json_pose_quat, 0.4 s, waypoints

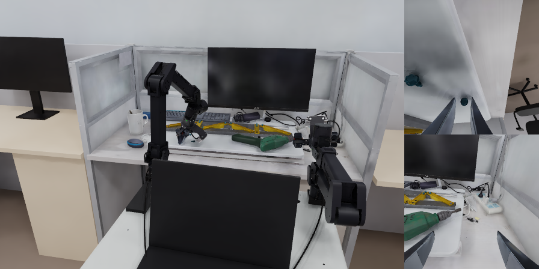R 243 -293 111, 99 2 -11, 3 -99 11, 88. L 274 282 14, 6 34 -94, -98 17 0, 21. Camera -964 -97 593, 90 20 -39, 22 -98 1
{"right": {"position": [0.243, -0.293, 0.111], "rotation": [0.031, 0.744, 0.047, 0.666], "gripper": 0.088}, "left": {"position": [0.274, 0.282, 0.014], "rotation": [0.135, -0.633, 0.754, 0.111], "gripper": 0.021}}

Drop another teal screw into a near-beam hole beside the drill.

{"left": {"gripper": 0.000}}
